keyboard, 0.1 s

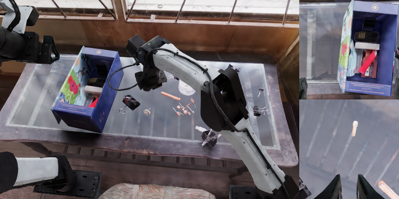R -31 691 450, -9 99 12, 94 4 34, 20. L -316 410 380, 5 88 47, 99 0 -10, 98. Camera 728, -4 87 50, 100 5 0

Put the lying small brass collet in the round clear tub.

R> f1 w4 i1
